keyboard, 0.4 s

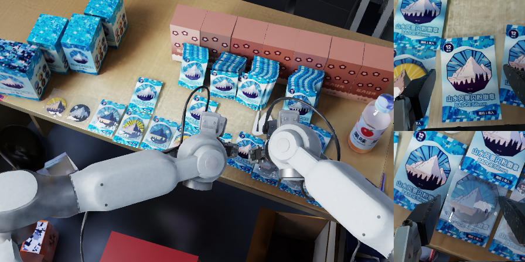R 179 1058 518, 0 94 34, 100 0 -1, 66. L 47 1063 562, 12 85 52, 98 0 -21, 73. Camera 1087, 0 87 49, 100 0 0

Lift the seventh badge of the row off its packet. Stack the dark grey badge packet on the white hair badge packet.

R> d5 f8 e3 x2 L> d1 f11
